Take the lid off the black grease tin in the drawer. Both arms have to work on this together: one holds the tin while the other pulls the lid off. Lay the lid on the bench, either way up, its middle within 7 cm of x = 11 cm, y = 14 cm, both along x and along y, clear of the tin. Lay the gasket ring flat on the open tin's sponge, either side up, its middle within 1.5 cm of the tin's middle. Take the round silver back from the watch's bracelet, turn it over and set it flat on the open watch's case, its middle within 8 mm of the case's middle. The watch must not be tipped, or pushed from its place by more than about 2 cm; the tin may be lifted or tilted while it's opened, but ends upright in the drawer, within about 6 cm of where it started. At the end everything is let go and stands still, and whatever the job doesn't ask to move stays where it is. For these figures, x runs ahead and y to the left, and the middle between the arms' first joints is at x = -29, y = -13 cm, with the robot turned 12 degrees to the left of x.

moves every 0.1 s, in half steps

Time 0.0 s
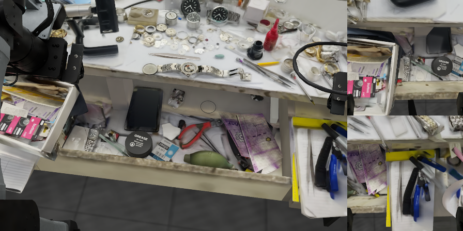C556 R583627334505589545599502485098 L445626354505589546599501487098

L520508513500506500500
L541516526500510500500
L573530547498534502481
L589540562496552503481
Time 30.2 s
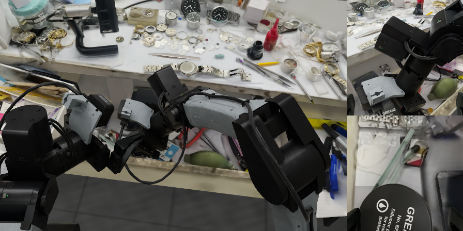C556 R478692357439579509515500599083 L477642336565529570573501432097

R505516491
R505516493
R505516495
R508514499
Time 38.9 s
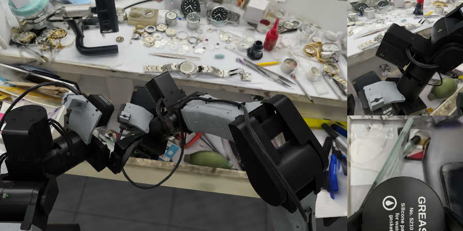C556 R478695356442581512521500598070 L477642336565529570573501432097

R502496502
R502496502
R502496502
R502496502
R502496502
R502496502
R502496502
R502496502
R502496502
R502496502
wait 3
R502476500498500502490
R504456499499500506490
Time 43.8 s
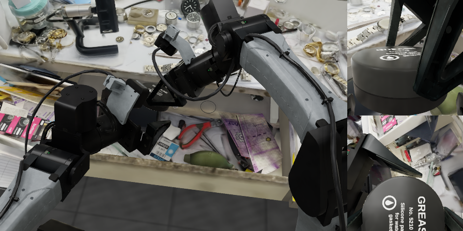C556 R492643354420559496531548582070 L490651349566537566572497430097

L508468525515494493500
L506474513511496494500
L504478510510498496500
L503480506508498497500
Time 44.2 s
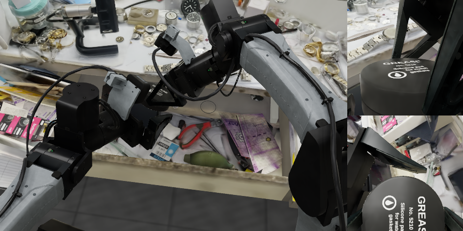C556 R492643354420559496531548582070 L490649352564533569573499432097

L505484503506500497500
L505484503506500497500
L504486501
L502490502
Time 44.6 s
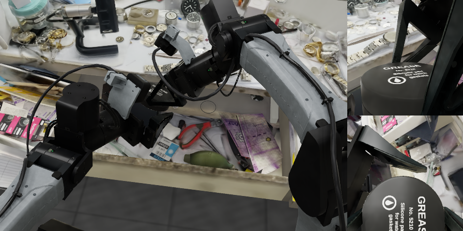C556 R492643354420559496531548582070 L491648352565531570573500432097

L500492502
L500496500
hold
hold
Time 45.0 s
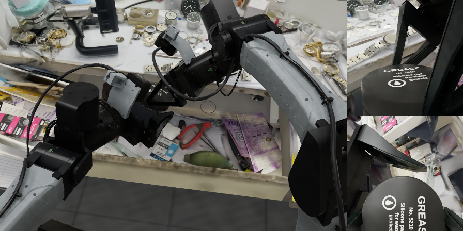C556 R492643354420559496531548582070 L491648352565531570573500432097

L500498500500500500462
L500498500500500500462
L500498500500500500481
L498498502500498500493
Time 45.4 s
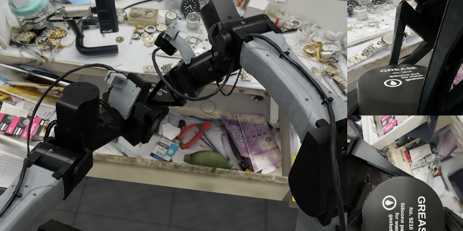C556 R492643354420559496531548582070 L491648352565530569573499432068

L498498500500500500493
L498498500500498500493
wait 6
R504494501
R507486507
R510476512
R513472518502502498490 L498504502
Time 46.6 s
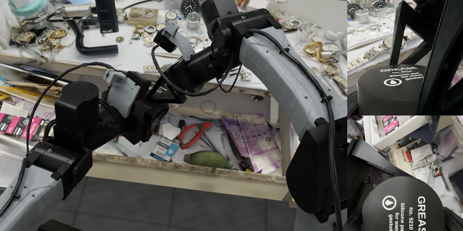C556 R491641354420560495530548583070 L491646352565529570573500432068

R509472539509514492490 L500510500
R502472562518524485490 L500516498
R492480586529536477490 L501522496495502505490
R481490605534544474490 L501522496495504505490
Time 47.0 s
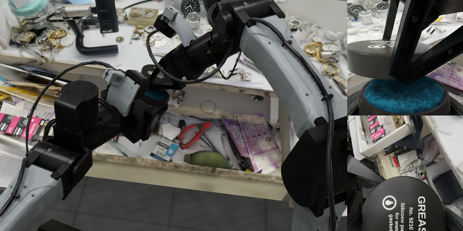C556 R492637360424565504538540583070 L491646353564529571575500433068

R467510603534546470490 L503514495
R453518605537546469490 L504510497
R448520622541548469490 L505506495
R449520634543550468490 L504502497
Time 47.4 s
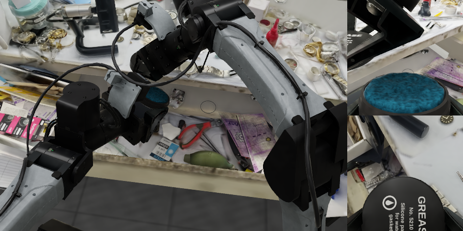C556 R487641373439574527559519579070 L491648353564531570574500433068

R462512622537542478490
R474510598526532487490
R492498558517520495490
R495484533514512500490
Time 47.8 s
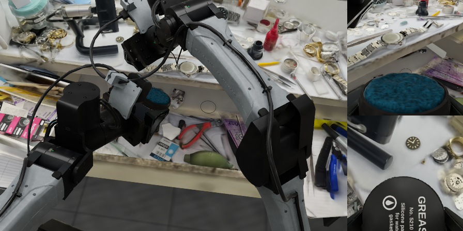C556 R482646388454577545571502570070 L491648352565531569573500431068

R495478519511508504490 L498496502
R490476514511506506490 L498496502
R490478512509504507490
R488478512509502507490
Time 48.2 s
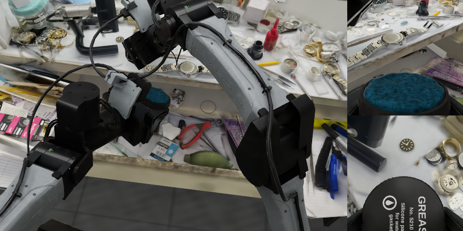C556 R482646389455576547573500568070 L491648352565531569573500431068

R489480508507502505490
R490484504507500503490
R492488501
R494494499
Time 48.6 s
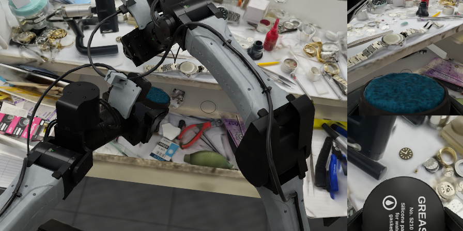C556 R481644390454574550573499568070 L491648352565531569573500431068

R498496498
hold
hold
R493508505
R484516515
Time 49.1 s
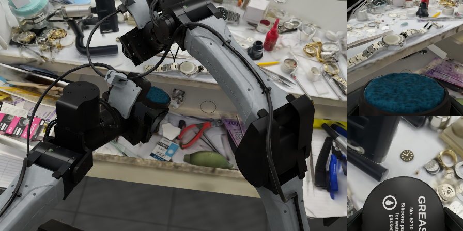C556 R481643391454573551573499568070 L491647352565530569573500431068

R484518513
R484538513
R488550510493500497490
R490546512493502497490
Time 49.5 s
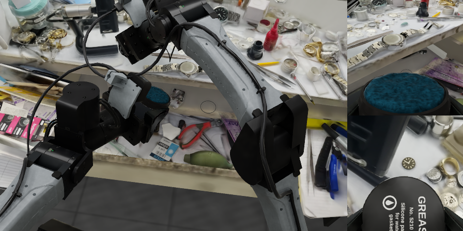C556 R479644392453572551573499568070 L491647352565530569573500431068

R491544510
R495544507
R497542505
R498542502
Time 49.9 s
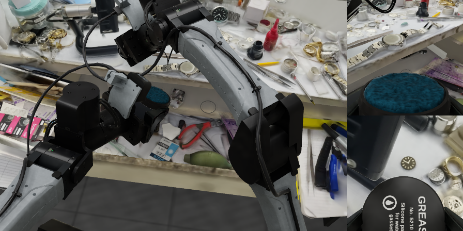C556 R478647393454572551573499568070 L491647352565530569573500431068

R500538500
R500526500
R500520500
R500512498
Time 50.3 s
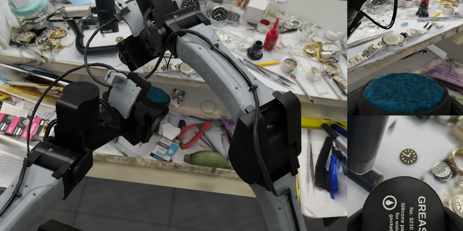C556 R478652394454574550573499568070 L491647352565530569573500431068

R502506498
R501506496
R501508496498500500514
R501506496498500500510
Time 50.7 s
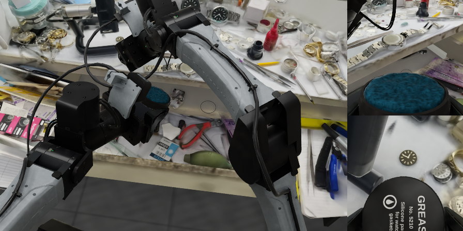C556 R477652394454573550573499568072 L491647352565530569573500431068

R503504495498500500506
R503498495
R503500493
R503498493
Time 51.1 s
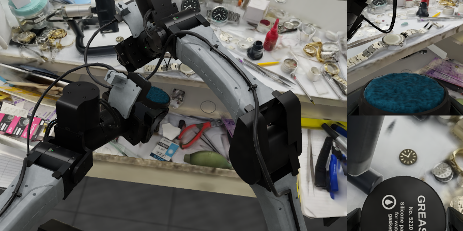C556 R477653394454573550574500568079 L491647352565530569573500432068

R503500495
R503498495
R503500495
R503500495
hold
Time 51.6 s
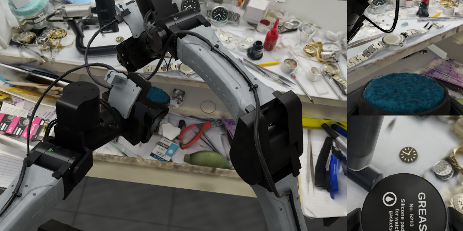C556 R478653393454574550574500568079 L491647352565530569573500432068

hold
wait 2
R502488500
R502478500
R512460486498496502500
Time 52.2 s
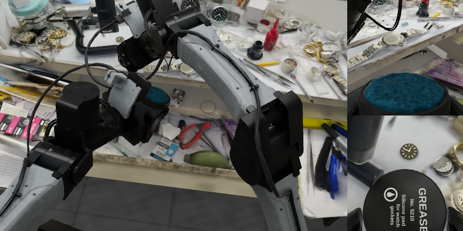C556 R478652392455575549574500568079 L491647352565530569573500432068

R517442479497492507500
R535434445487478518500
R549420417476464528500
R565424390468454538500
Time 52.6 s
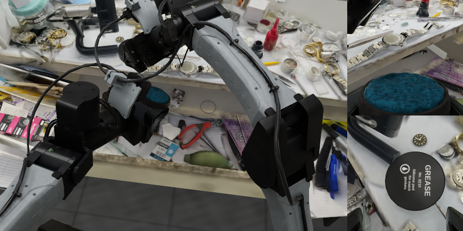C556 R484643384446574539567511573079 L491647352565530569573500432068

R564436372463446543500
R544476353457442544500
R529498345453440544500
R505524373463452535500
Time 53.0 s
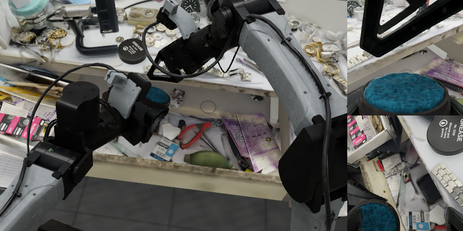C556 R495638364427568510546537581079 L491647352565530569573500432068

R486530405476464528500
R478526443489478520500
R479516471499488516500
R479500493504492513500
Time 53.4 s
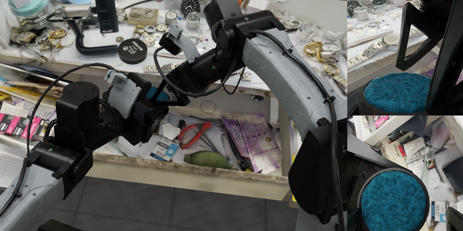C556 R494645354423563497536548580079 L491647352565531569573500432068

R482492499506494511500
R484488503504494510500
R488490502502494510500
R488492500501496508500
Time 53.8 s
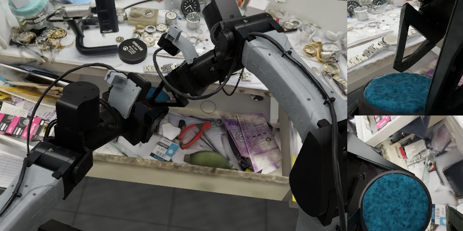C556 R494644354422562498535547581079 L491647352565531570573500432068

R488492500501496508500
R490494502501496506500
R494496499
hold
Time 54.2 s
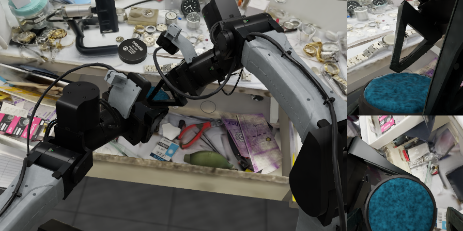C556 R492643354420560497532547582079 L491647352565531570573500432068

hold
hold
R499502504
R499502504
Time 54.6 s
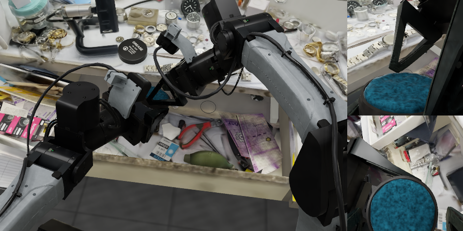C556 R492643354420560497532547582079 L491647352565531570573500432068

R498504502
R500508502
R500508502
R500508502
R500508502
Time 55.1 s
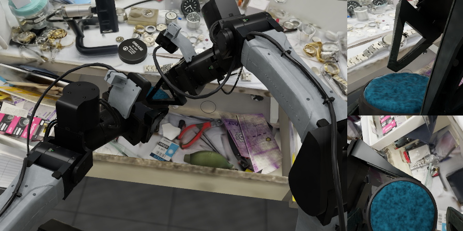C556 R492643354420560497531547582079 L491647352565531570573500432068

R502506500
hold
hold
hold
R502502500500500500477
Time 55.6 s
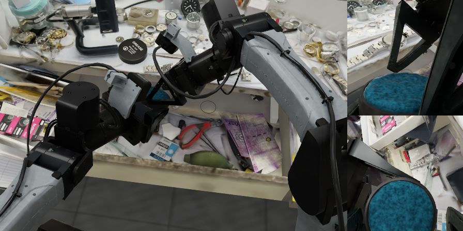C556 R492643354420560496532547582074 L491647352565531570573500432068

R502502500500500500477
R502502500500500500487
R503502504500502498493
R503502504500502498493
R502502502500502498493
R502502502
R502502502
R502502502
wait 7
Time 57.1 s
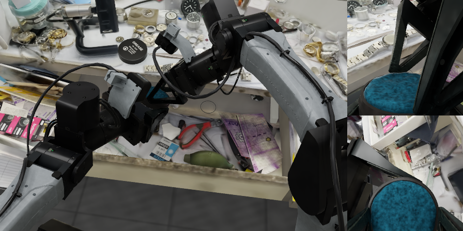C556 R492643354419559496531548582063 L491648352565531570573500432068

L500500500500500500531
L500500500500500500531
L500500500500500500520
R497496496
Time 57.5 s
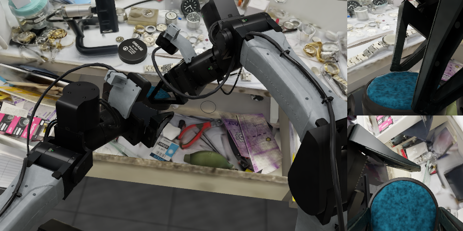C556 R492644355421561497534547582063 L491648352565531570573500432097

R497494496
R497494496
R495496497
R495494495
R495496497 L487496486
R497496496 L477490473
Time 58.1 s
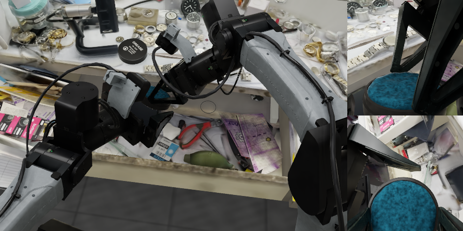C556 R492643355421561497533547582063 L491647352565530570573500432098

L457486450
L444494432494502503500
R494522501504498499490 L440502423490504504500
R488544502506498499490 L446510418485506505500
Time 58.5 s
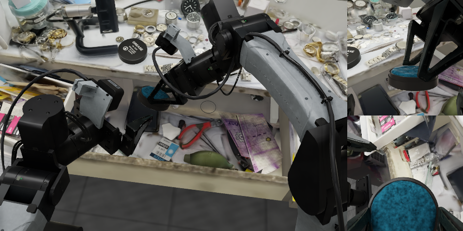C556 R492645354420560496532548581063 L479639343562523575576504436098

R470588505522492488490 L466514431483510505500
R455614510541484479504 L482516442483512505500
R446630517559478468500 L501516457486514502500
R448640531570476460490 L507514470490512502500
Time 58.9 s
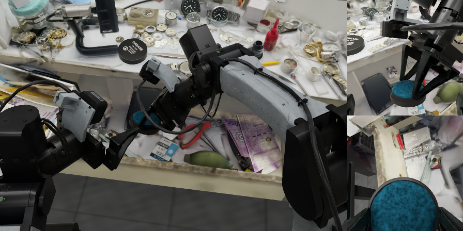C556 R486660351425566494528540587063 L474639337562527574576502435098

R462648541566480459490 L509508480492510501500
R473656545560484459490 L506504487494506501500
R489634542546492470504 L503500491
R497604541537496480500 L503498493
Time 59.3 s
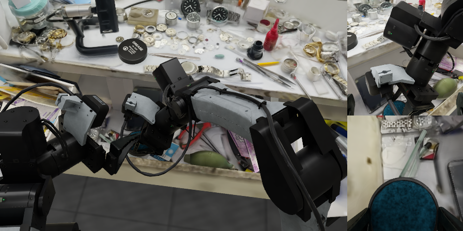C556 R481686351439579503521513597063 L475641335565528571574501433098

R498568539529500489490 L501498496
R498546535523502494490
R496536525517502495504
R497532519512502496500
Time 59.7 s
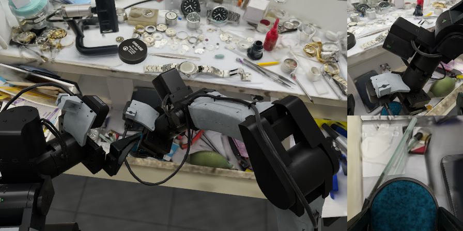C556 R481692354441580509521505598063 L475640335565529570573501432098

R498526514509500494490
R500520510507500495490
R501516508507502495504
R501516508505502495500
